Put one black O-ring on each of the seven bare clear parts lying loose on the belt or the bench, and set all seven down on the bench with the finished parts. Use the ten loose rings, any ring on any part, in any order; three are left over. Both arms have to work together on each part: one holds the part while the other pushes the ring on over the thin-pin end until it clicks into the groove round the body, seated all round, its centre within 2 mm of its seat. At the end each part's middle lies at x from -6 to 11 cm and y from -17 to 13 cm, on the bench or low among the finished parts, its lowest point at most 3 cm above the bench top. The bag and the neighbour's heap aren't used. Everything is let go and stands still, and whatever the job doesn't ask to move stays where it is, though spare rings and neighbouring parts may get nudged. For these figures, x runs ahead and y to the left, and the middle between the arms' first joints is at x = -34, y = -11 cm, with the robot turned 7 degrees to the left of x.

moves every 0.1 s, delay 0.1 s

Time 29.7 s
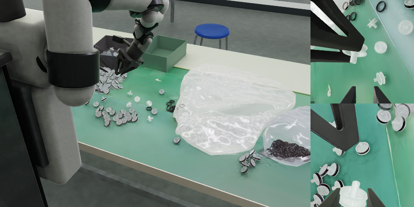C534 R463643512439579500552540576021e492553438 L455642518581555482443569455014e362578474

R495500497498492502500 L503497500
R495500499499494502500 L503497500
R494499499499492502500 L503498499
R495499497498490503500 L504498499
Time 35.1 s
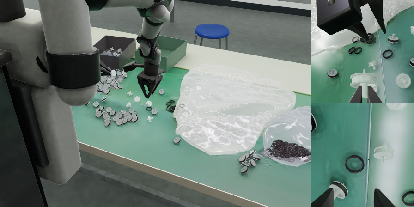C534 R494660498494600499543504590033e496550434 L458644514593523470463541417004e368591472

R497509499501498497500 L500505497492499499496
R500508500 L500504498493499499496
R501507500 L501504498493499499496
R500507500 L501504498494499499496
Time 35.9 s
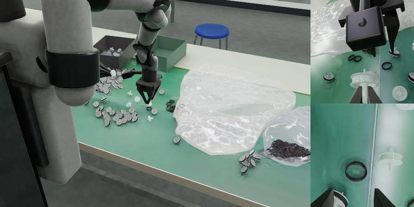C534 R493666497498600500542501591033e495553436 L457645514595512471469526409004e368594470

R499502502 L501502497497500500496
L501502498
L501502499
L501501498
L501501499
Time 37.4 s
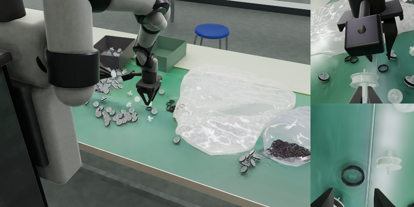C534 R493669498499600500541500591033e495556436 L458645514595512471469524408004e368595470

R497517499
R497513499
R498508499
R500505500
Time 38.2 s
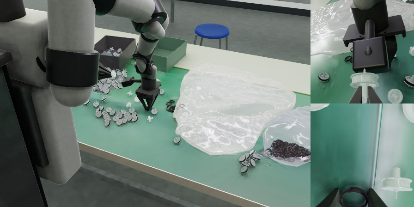C534 R493674498498600500541500591023e494560437 L458645514595512471469524408004e368595470

R499501499500500500493
R500500499500500500493
R500496499
R500492499
R498483499503499504490
R501474501505499508490
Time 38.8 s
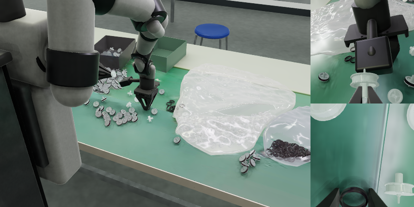C534 R490672497496600502538500592023e495558436 L458645514595512471469524408004e368595470

R500465501508500512490
R494460502510499514490
R486459502511498516490
R484461502510498516490e524482475
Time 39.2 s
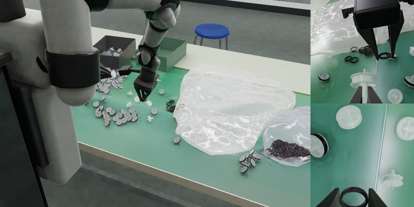C534 R485659497477596513535496594023e503549429 L458645514595512471469524408004e368595470

R485465503510498516490e523488476
R486469502510498516490
R487474501510498516490
R486475502510498516490
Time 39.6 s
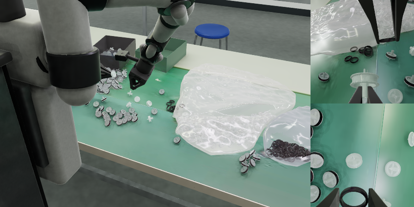C534 R477647498455586524532490594023e510546422 L458645514595512471469524408004e368595470

R485478505510498516490
R485483503510497516490
R486486504510497516490
R487488505509497516490
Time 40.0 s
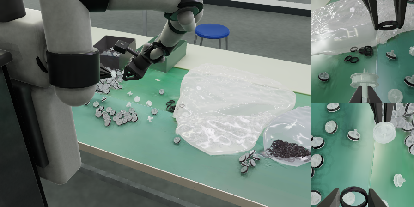C534 R470640500437571533530484594023e514548418 L458645514595512471469524408004e368595470

R489492508509498516490
R492496508509498515490
R496501503505498509490
R497504503502498505490e502516500
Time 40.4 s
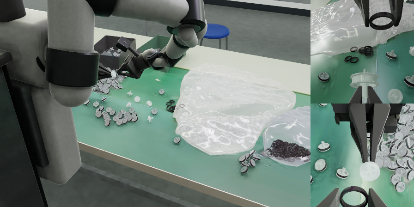C534 R466637504423550539532477592023e516558418 L458645514595512471469524408004e368595470

R494502506501498503490
R494501507501499503490
R495504503
R497503503
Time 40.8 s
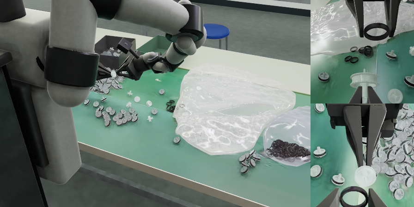C534 R464638506421547540532477592023e516562419 L458645514595512471469524408004e368595470

R497501505
R497501504
R497500502
R498501502
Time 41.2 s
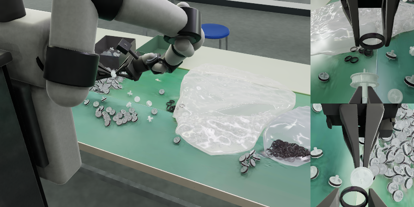C534 R463639508421547540532477592023e515564421 L458645514595512471469524408004e368595470

R498501503
R498501502
hold
hold
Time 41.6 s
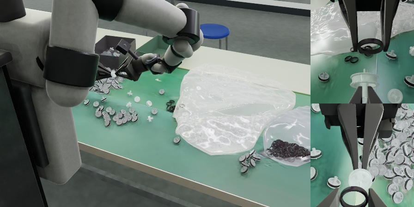C534 R463639509421547539532477592023e514564421 L458645514595512471469524408004e368595470

hold
hold
hold
hold
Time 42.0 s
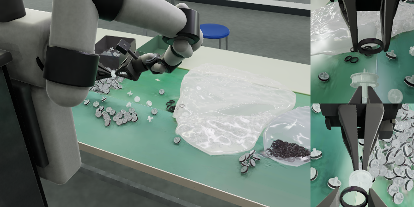C534 R463639508421547539531477592023e514564421 L458645514595512471469524408004e368595470

hold
R500500502
R500501503
R498502504
R497504503
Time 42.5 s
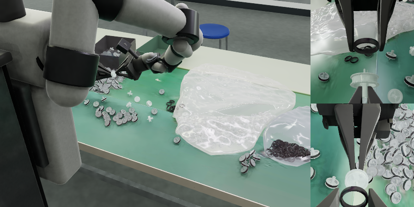C534 R463639510421547539531476592023e514565422 L458645514595512471469524408004e368595470

R497504503
R496504503
R495504503
R494503502
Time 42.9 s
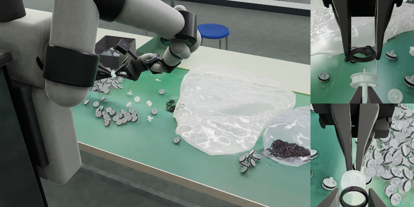C534 R462640511421547539531476592023e513566423 L458645514595512471469524408004e368595470

R495503501
R496503502
R496503503
R496502502
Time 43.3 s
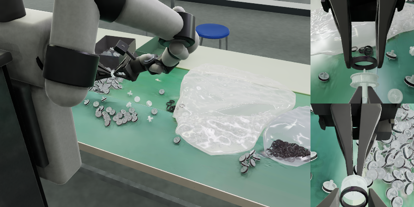C534 R460642511420547538531477592023e512567424 L458645514595512471469524408004e368595470

R497500501
R498500501
hold
R498500501
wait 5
R496501501
R493502501
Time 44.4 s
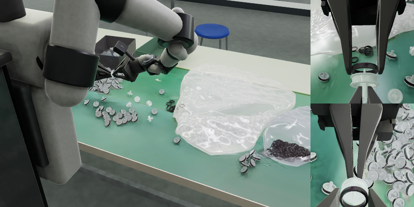C534 R460642512421547539531477592023e511568424 L458645514595512471469524408004e368595470

R489503501
R488504500
R486503499
R486503498
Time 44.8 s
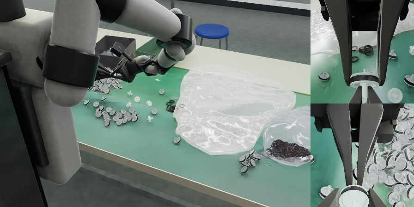C534 R457643513421547540532476592023e511569425 L457645514595512471469524408004e368595470

R488501497
R491500497 L502499499
R493499498 L503498499
R495499498 L503498499
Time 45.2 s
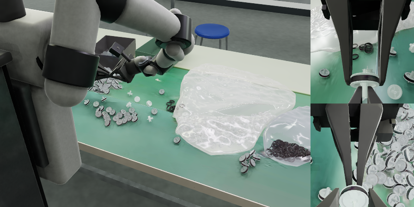C534 R457644513422547540533476591023e510569426 L457646514595513471469523408004e368595470

R498500498 L503498499
R500499499 L503499499
R501499499 L502499499
R502499500
hold
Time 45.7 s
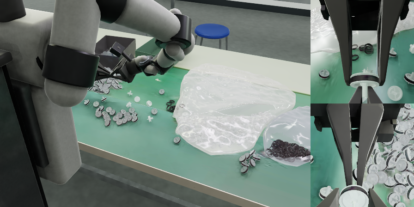C534 R457644513421547539532477592023e510569426 L457646514595512471469523408004e368595470

hold
hold
hold
hold
R500499499500500500521
